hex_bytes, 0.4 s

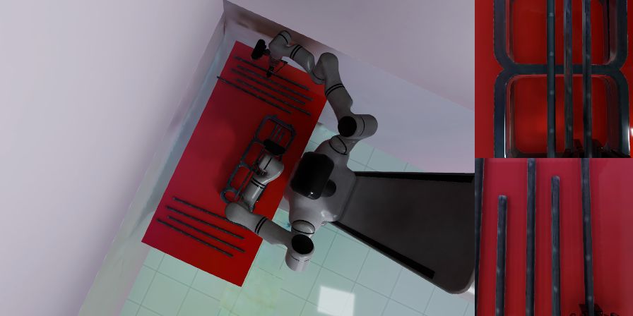R 174 1315 507, 0 100 0, 42 0 91, 11. L 130 1261 9, 4 100 -2, 86 -4 -50, 19. Camera 1326, 0 100 4, 100 0 0

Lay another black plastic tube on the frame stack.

7E57B156F7EE7F97B2FFF7828016DC81780578AB98
